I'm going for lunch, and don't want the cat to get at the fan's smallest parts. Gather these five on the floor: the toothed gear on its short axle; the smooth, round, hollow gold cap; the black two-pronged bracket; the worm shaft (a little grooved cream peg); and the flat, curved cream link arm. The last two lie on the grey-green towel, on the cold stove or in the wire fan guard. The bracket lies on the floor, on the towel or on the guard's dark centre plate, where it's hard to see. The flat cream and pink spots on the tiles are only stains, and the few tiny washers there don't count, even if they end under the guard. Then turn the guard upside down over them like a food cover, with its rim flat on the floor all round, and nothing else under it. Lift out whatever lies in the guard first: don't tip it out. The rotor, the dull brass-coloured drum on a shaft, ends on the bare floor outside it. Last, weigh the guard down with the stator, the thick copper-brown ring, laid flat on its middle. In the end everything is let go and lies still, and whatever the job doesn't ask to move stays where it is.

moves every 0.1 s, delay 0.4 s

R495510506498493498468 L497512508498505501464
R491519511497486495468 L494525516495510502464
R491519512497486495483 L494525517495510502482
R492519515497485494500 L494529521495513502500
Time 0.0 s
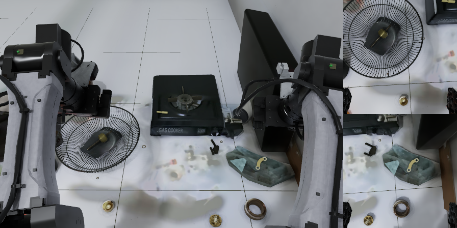C546 R559611351504588547600500491094 L447612359505589545600497495094

R493517517499484493500 L495529523497515502500
R491519516499483493500 L494530524497516502500
R491521517498482492500 L494535527496518502500
R491521518498481492500 L494535528496519502500
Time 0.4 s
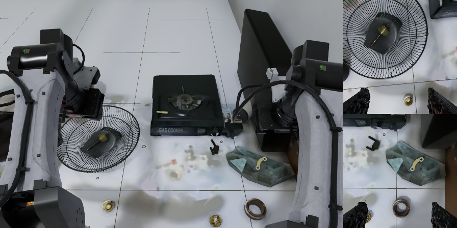C546 R557616352501590543600498501063 L445618362506592539599498490058

R492521518498482492500 L494534526496518502500
R492522517498481492500 L494535526495518502500
R492522516498481492500 L493536525495519502500
R492521516498481492500 L493535524495518502500
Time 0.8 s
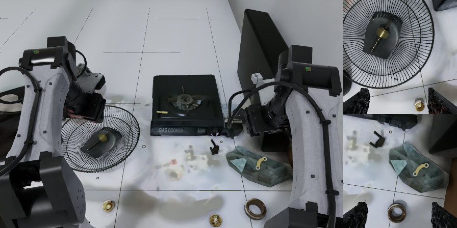C546 R553622356499592540598494518063 L443628369508594533597500477058

R491522516498481492500 L492533525496518502500
R491523517498481492500 L492531526496518502500
R491522515497482493500 L491527527497518502500
R491523516497481493500 L490528527497518503500
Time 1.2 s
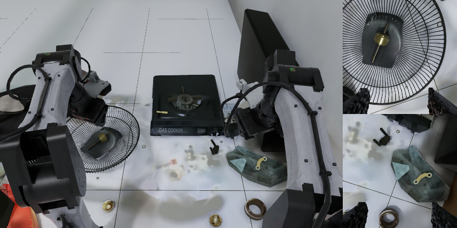C546 R550629361497593536593489535063 L440641377510597524592500462058

R491523516497481492500 L490530524496518503500
R491523514497481492500 L490530522496517503500
R489527515496479492500 L491533516496514503500
R488530517495477491500 L493533510497511503500
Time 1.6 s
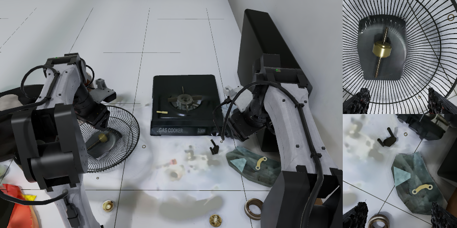C546 R547636365497595532585485551063 L439653384511598515585498447058

R487534519495474490500 L495522505499508503500
R486535520495473490500 L496513501499505502500
R486533520496473490500 L498509497498504501500
R487531520496473490500 L499508496497503501500
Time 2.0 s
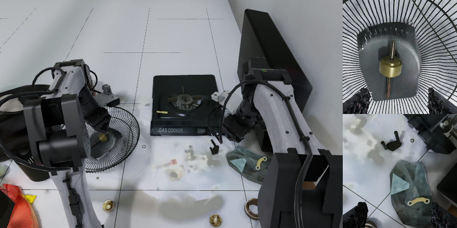C546 R544643370497596528572483567063 L437663390512599510577497436058

R491520515497480492500 L499508494496502500500
R493516515498481493500 L499508493496502500500
R493512516499483494500 L500508493496502500500
R492513516499483494500 L500508493496502500500
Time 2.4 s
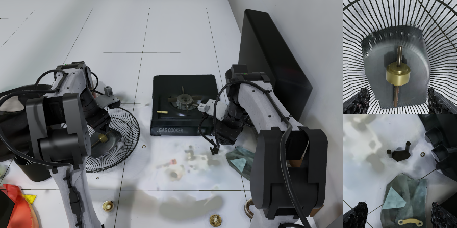C546 R539654376499598521551483584063 L436666393510599511574500433058

R494511512499486495500 L500508493495501500500
R496510508499490496500 L500508493495501500500
R498507507500493497500 L500508493495501500500
R497508507500494497500 L500508494496501500500
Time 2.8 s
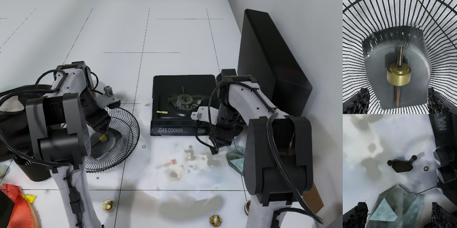C546 R537661379501599517535484592063 L436666393510599512574500433058

R497510505499495498500 L499508494496501500500
R497511504499495498500 L500507495496501500500
R498512503498496498500 L500506495497501500500
R498513501498496498500 L500506495497501500500
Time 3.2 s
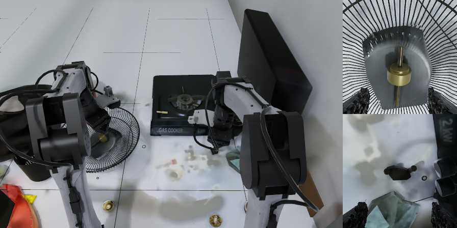C546 R536665381502599516526484595063 L436666393510599512574500432058

R498512499497496498500 L500506495497501500500
R498509498497497498500 L500506495497501500500
R499508496497498498500 L500506495497501500500
R499508496497498498500 L500505495497501500500
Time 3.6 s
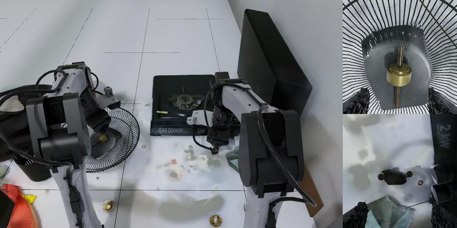C546 R535666383503598518523482596063 L436666393510599511574500433058

R500508496497498499500 L500505495497501500500
R500508496497498499500 L500503495
R500508495497499499500 L501502496
R500508495496499499500 L501502496
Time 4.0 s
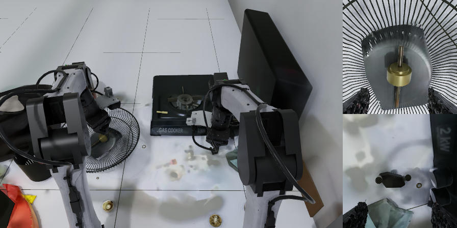C546 R535667384503598518521482596063 L436667393510599511574500432058

R500508494496499499500 L501502496
R500508494496499499500 L501501496
R500508494496499499500 L501501496
R500508494496499499500 L501501496
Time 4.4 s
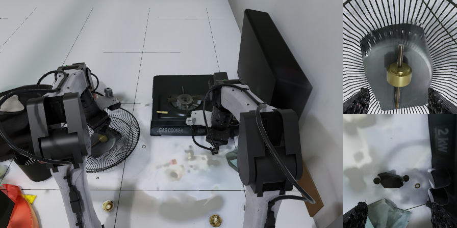C546 R535667384503598519521481596063 L435667393510599510573500432058

R500508494496499499500 L501501496
R500507494496499499500 L501501496
R500505494497499499500 L501501496
R500503495 L501501496
R500502496 L501501496
R500501497 L501501496
R500501497 L501500496
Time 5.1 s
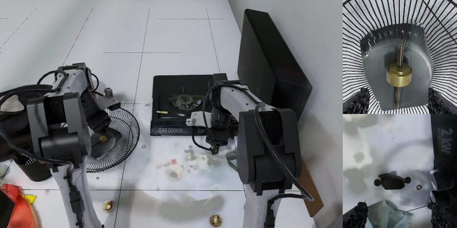C546 R535668384503598518521482596063 L435668393509599510573500432058

R500501497 L501500496
R500501497 L501500496
R500501497 L501501497
R500501498 L501500497
R500501498 L501500497
R500501498 L501500498
R500501498 L501500498
R500501498 L501500498
R500511498 L499510497499501500500
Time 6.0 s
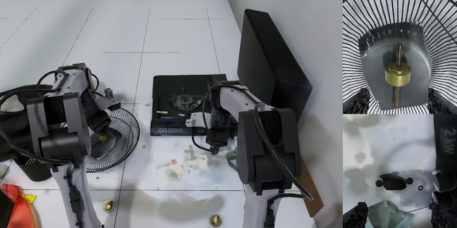C546 R535669384503598517520483596063 L435668392510599509573499432058

R500519499 L498518497
R500523500499499500500 L497523498500502500500
R499517504 L495517505503502500500
R499512507 L494513509505501501500
R499509507503499500500 L494509511505500501500
R499510506 L496509510505500501500
R499510505 L496509509504500501500
